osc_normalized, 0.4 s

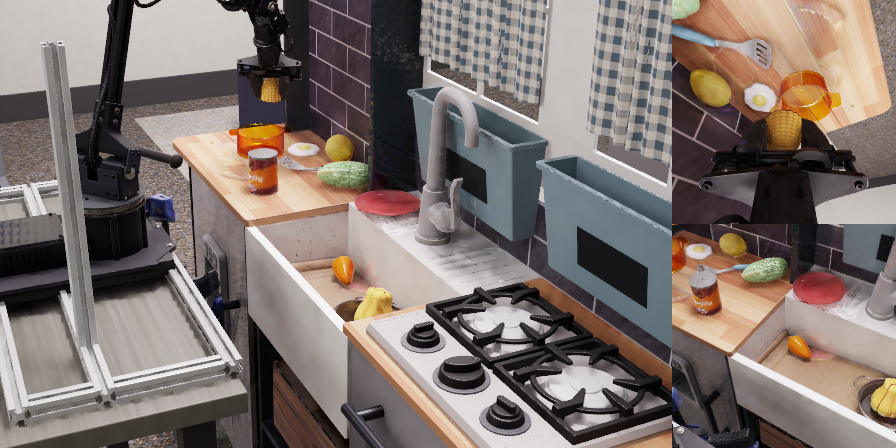R 323 272 267, 20 34 -92, -85 53 1, 32. Camera -195 -1134 697, 37 83 -41, 91 -41 0

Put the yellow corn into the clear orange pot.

[0.028, 0.308, -0.279, -0.138, 0.112, -0.104, 1.00]
